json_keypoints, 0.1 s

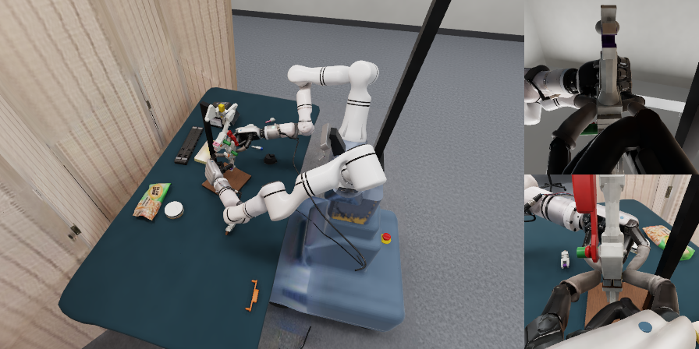R 454 -26 193, 37 87 -33, 92 -38 2, 24, tips 14 95 118, 4 119 150, -8 77 94, -25 82 78, -43 76 77. L 473 6 169, -35 -92 18, 93 -35 2, 31, tips 20 94 119, 44 121 142, 34 76 79, 51 74 70, 61 81 51. Camera 133 785 1053, 15 -63 -76, -97 -24 0
{"right": {"points": [410.6, -130.8, 232.4, 434.3, -17.9, 192.7, 474.7, -34.6, 193.5], "thumb": [13.8, 95.0, 118.0], "index": [4.5, 119.4, 149.8], "middle": [-8.0, 77.4, 93.8], "ring": [-24.7, 81.6, 77.5], "little": [-43.2, 75.6, 77.1]}, "left": {"points": [515.7, 116.4, 147.4, 497.3, -2.9, 169.6, 449.3, 15.3, 168.3], "thumb": [19.6, 93.9, 118.7], "index": [44.5, 121.1, 142.3], "middle": [34.2, 75.6, 78.7], "ring": [50.9, 74.4, 69.8], "little": [60.8, 80.5, 51.3]}}

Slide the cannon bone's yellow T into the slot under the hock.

{"right": {"points": [412.2, -129.7, 237.0, 432.2, -14.9, 198.0, 480.8, -34.9, 199.5], "thumb": [13.9, 95.2, 117.7], "index": [4.5, 119.2, 149.7], "little": [-43.2, 75.6, 77.0]}, "left": {"points": [512.8, 112.9, 147.2, 495.9, -7.4, 169.1, 442.1, 13.8, 167.4], "thumb": [19.7, 93.8, 118.9], "index": [44.4, 120.4, 142.1], "middle": [34.2, 75.6, 78.6]}}
